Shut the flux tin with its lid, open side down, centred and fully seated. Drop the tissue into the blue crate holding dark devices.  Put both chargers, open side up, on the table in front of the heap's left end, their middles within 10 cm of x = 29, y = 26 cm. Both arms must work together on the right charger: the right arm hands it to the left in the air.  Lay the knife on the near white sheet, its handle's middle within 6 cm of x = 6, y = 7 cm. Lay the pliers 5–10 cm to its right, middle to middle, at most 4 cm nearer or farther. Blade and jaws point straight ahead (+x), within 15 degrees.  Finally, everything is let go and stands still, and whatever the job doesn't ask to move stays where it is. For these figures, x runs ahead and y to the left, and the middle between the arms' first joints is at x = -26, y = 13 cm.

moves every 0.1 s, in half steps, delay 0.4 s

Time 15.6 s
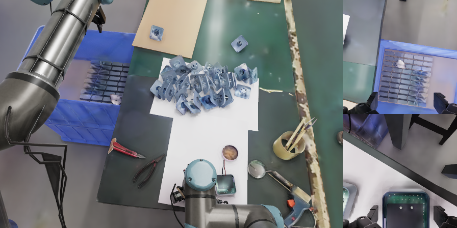C563 R520723282500600501407500464087 L423667419500600500400500496088

R500500500500500500462
R500500500500500500462
R500500500500500500462
hold
R500500500500500500474
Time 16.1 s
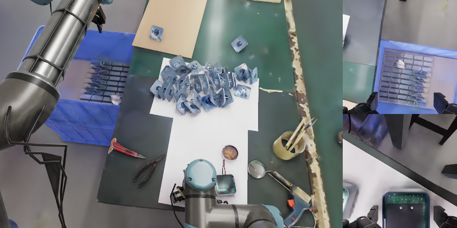C563 R520723282500600501407500464087 L423667419500600500400500496088

R500500500500500500480
R500480500500500500480
R500460500500500500480
R500460500
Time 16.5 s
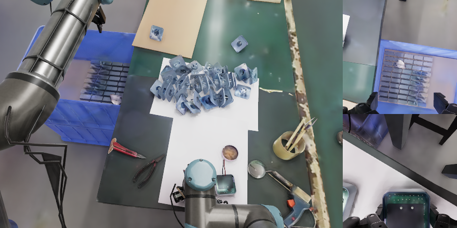C563 R520723282500600501407500464070 L423667419500600500400500496088

R501466502
R501478502
R501488502
R501494502
hold
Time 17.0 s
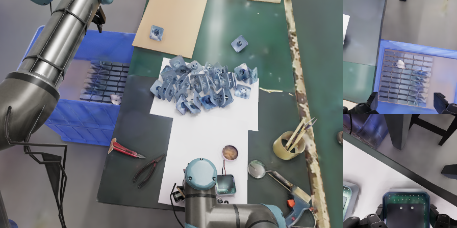C563 R520721282500600500407500464070 L423667419500600500400500496088

hold
hold
hold
hold
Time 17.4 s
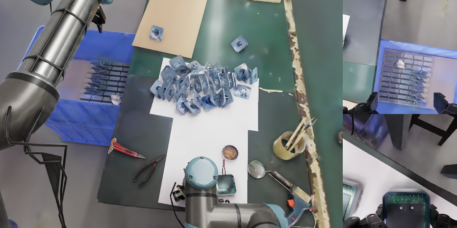C563 R520718282500600500407500463070 L423667419500600500400500496088

hold
R499502498
hold
R497498505
R493490525500504500490
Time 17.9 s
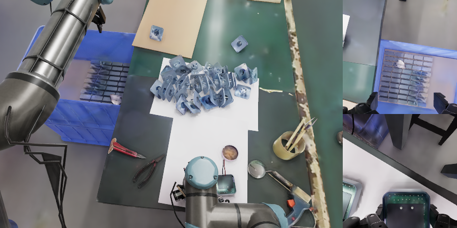C563 R520718283500600501407500463070 L423667419500600500400500496088

R485480556500508500490
R472468598500514500490
R458460635500520500490
R439456671500526500490
R420458700500530500490
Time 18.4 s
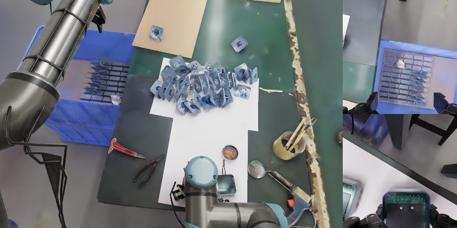C563 R520718283500600501407500464070 L423667419500600500400500496088

R399464720500534500490
R377474733500536500490
R398484681500528500490
R383496681500530500490
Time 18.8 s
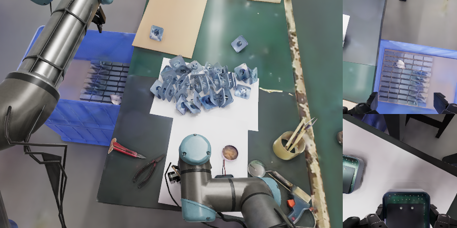C563 R517714295500600500405500470070 L423667419500600500400500496088

R370508679500530500490
R349520685500534500490
R334532683500534500490
R330542667500534500490
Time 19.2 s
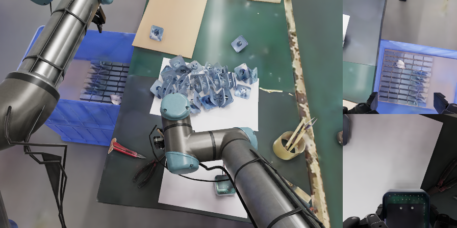C563 R505710321500600500401500483070 L423667419500600500400500496088

R334548645500532500490
R349548620500528500490
R373544593500524500490
R404534565500518500490
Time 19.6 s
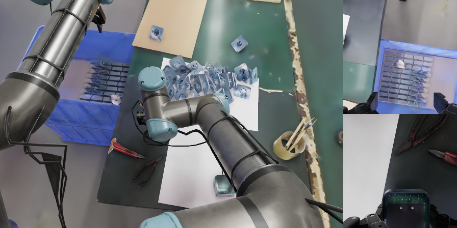C563 R487712346500600500400500498070 L423667419500600500400500496088

R436522539500510500490
R462512521500506500490
R481504512
R491500505
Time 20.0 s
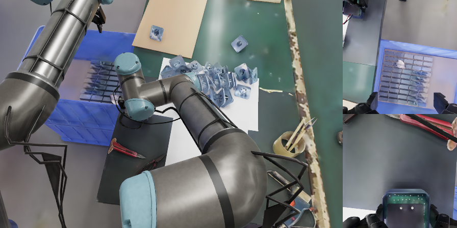C563 R468718361500600500401500510070 L423667419500600500400500496088

R495498504
hold
hold
R500502500
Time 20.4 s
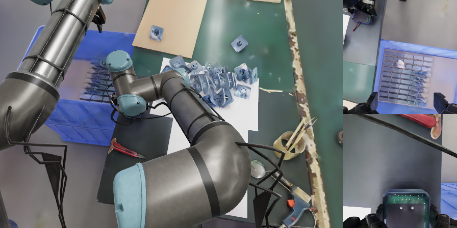C563 R463720365500600500401500514070 L423667419500600500400500496088

R500504500
R500506500
R500508500
R500508500
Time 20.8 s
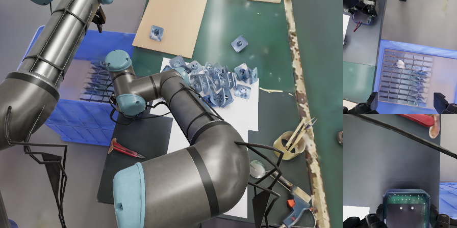C563 R462720365500600500401500514070 L423667419500600500400500496088

R500506500
R502508499
R501508498
R501510498
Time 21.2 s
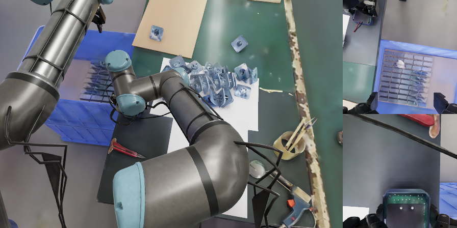C563 R462721365501600500401501514070 L423667419500600500400500496088

R501510498
R501510498
R502510499
R502510499
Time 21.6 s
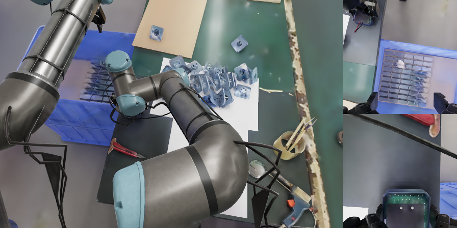C563 R462721365500600500401500514070 L423667419500600500400500496088

R502508499
R502506499
R501504498
hold
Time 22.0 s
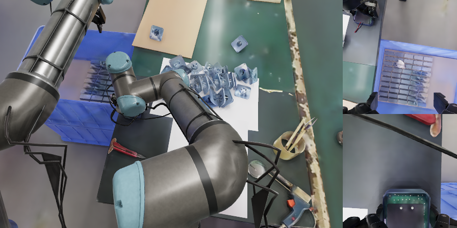C563 R462722365500600500401500514070 L423667419500600500400500496088

hold
R501502498500500500517
R501500498500500500517
R501500498500500500517
R501498498500500500517
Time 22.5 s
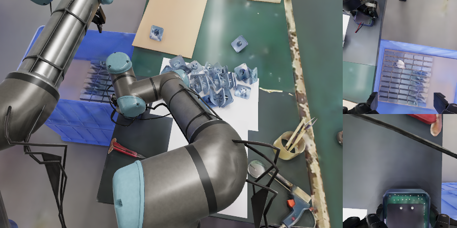C563 R462723365500600500401500514070 L423667419500600500400500496088

R502476499500500500515
R500454500
R500430500497508503500
R499410502497516505500
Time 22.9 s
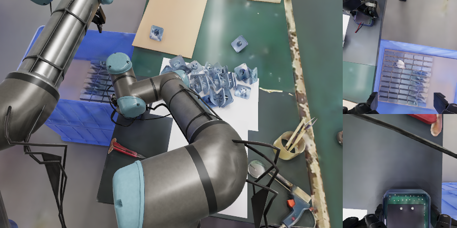C563 R462723365500600501401500514072 L423667419500600500400500496088

R499426502497516505500
R501446502497512505500
R501466502499508502500
R501480502
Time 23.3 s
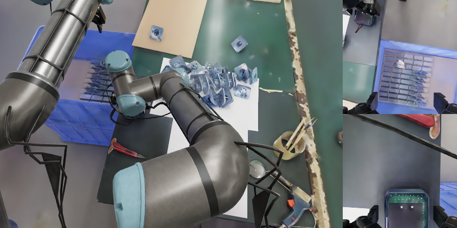C563 R462720365500600500401500515087 L423667419500600500400500496088

R501486502
R501490502
R501492502
R501494502
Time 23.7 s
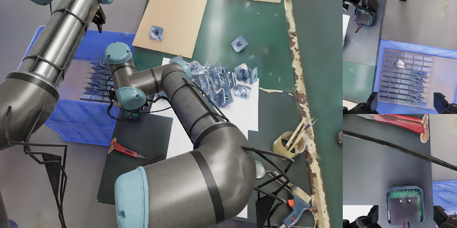C563 R462713365499600498402499520087 L423667419500600500400500496088

hold
hold
hold
R512500499500502500500
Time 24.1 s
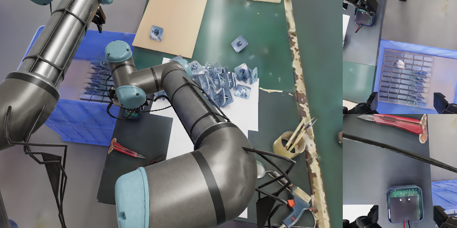C563 R462712365498600498402499521087 L423667419500600500400500496088

R551498498496510501500
R609492494492520502500
R678488482489534505500
R741482462485548506500
R704486464487542506500
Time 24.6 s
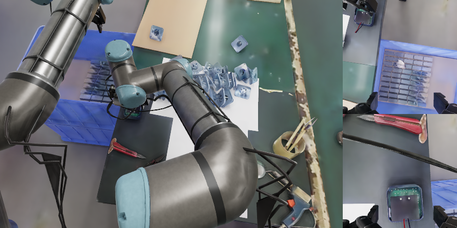C563 R463711365498600499402499521087 L423667419500600500400500496088

R738484438483552507500
R764486406482562509500
R714490418486552508500
R737490382482562511500
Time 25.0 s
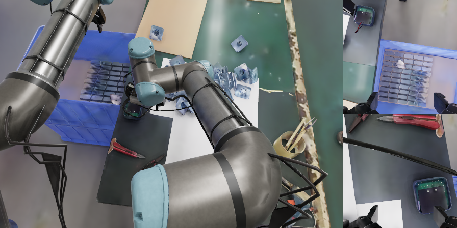C563 R481709364496600495406498533087 L423667419500600500400500496088

R743494345482570516500
R691498368485558513500
R694502334484566517500
R678508309485574519500
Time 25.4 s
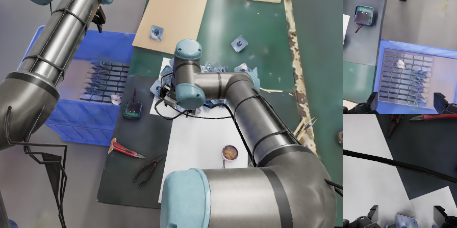C563 R510707356491599490416498554087 L423667419500600500400500496088

R634510343488560516500
R622514322487566518500
R598522312487568518500
R581528302487574520500
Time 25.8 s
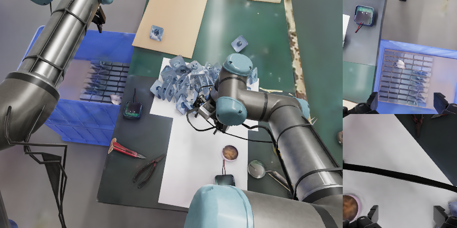C563 R536706339482598487433498574087 L423667419500600500400500496088

R557532307490574522500
R534534328491568519500
R514532361492556517500
R502526399496542514500
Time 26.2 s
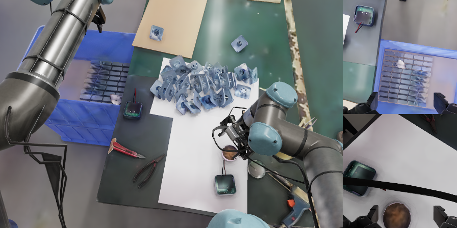C563 R552707321473596488453498588087 L423667419500600500400500496088

R496518437496528509500
R496512464498516507500
R497506482499508502500
R497504490
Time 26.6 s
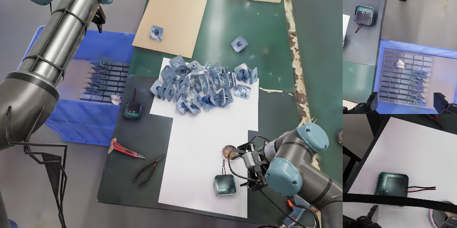C563 R559711297462592494484499599087 L423667419500600500400500496088

R498502494
R497502497
hold
hold
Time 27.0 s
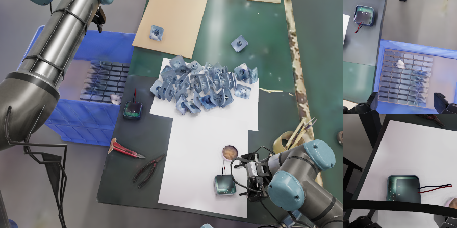C563 R559712291459591497492500600087 L423667419500600500400500496088

L514502498502504499500
L551502490503514497500
L607504475505528495500
L676502454510548491500
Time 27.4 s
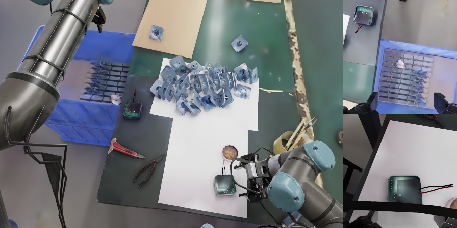C563 R559712291458591497493500600087 L423667419500600500400500496088

L743504424513566488500
L705504433511558488500
L744506401513570486500
L774510361514584484500
L724508380513570488500
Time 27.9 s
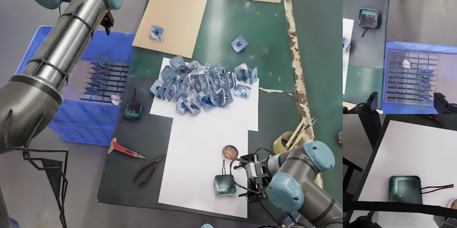C563 R558713291459591497493500600087 L434668417502600502400502507088

L754512335516584485500
L686510372511562488500
L714514324514578484500
L660512361511560488500
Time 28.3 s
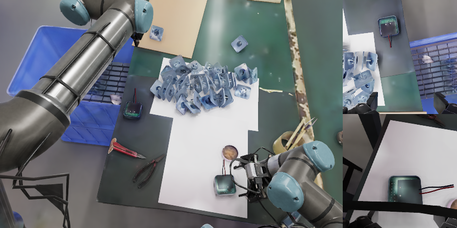C563 R558713291459591497493500600087 L459669408508600505405506531088

L688518307514576484500
L639514348511560487500
L659520294514576484500
L663524249515590481500
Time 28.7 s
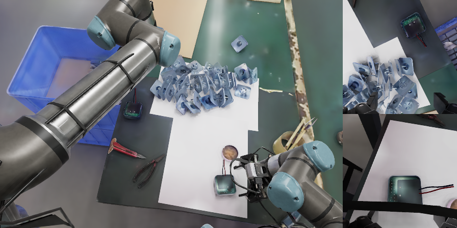C563 R558713291459591497493500600087 L490671388517598507422509562088

L631520288514574484500
L624526256515582481500
L606528245515584479500
L577522297512566484500
